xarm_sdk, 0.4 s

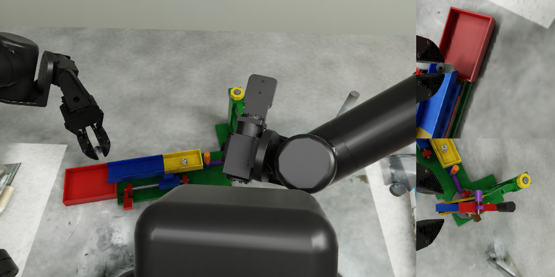R 380 -52 225, 52 -11 -85, -24 -97 -2, 36. L 442 318 119, -20 -11 -97, 54 -84 -2, 14. Camera -20 18 833, 59 2 -81, 4 -100 0
right.set_servo_cartesian([380.2, -52.3, 224.7, -178.7, -32.0, -14.5])
right.set_gripper_position(288)
left.set_servo_cartesian([441.6, 318.1, 119.3, -178.8, 13.2, 32.9])
left.set_gripper_position(115)

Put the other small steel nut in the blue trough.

right.set_servo_cartesian([380.3, -52.4, 224.9, -178.7, -31.9, -14.4])
right.set_gripper_position(295)
left.set_servo_cartesian([452.9, 152.2, 104.1, -180.1, 14.3, 13.5])
left.set_gripper_position(0)
